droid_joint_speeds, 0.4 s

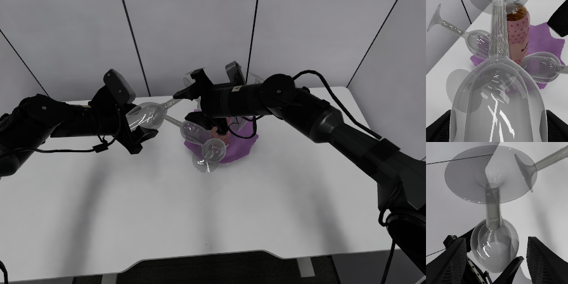R joints 30 107 -92 53 36 33, 417 40 287, 42 77 -48, -35 -35 -87, 50. L joints -9 92 -74 -45 44 79, 412 140 248, 49 -58 -66, -84 -53 -15, 68. Camera 28 8 702, 57 -4 -82, -7 -100 0

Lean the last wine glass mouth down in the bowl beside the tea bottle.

[0.06, 0.35, -0.42, -0.14, -0.01, 0.16, 0.50, 0.00, 0.00, 0.00, 0.00, 0.00, 0.00, 0.73]
